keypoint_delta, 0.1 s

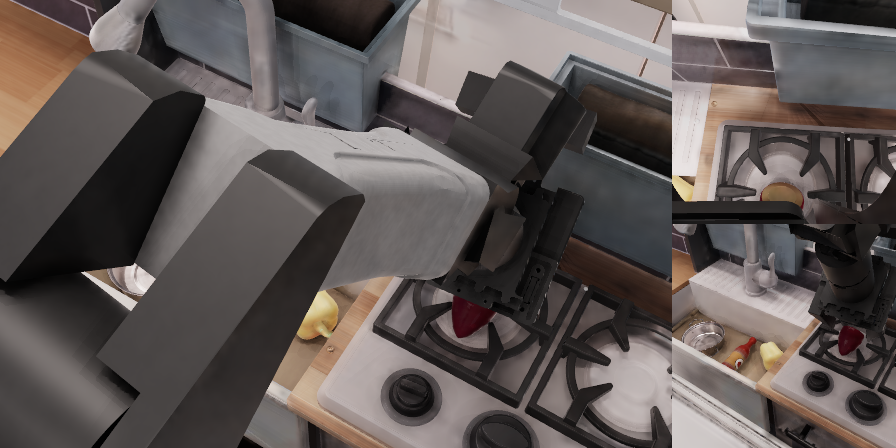R 114 582 352, 30 82 48, 88 -4 -48, 61. Camera 775, 0 81 58, 100 0 0

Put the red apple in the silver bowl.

R501507500502501498494504501
